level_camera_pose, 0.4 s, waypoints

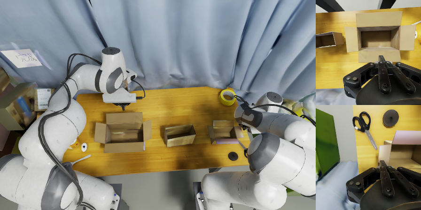R 519 1054 494, 0 100 2, -100 0 -4, 0. L -172 855 514, 0 99 -14, -100 0 -2, 0. Camera 1202, 0 85 53, 100 0 0
R630763373500600502400500496000 L457714379500599486400500498000

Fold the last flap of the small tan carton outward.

R629757373500600500400500498000
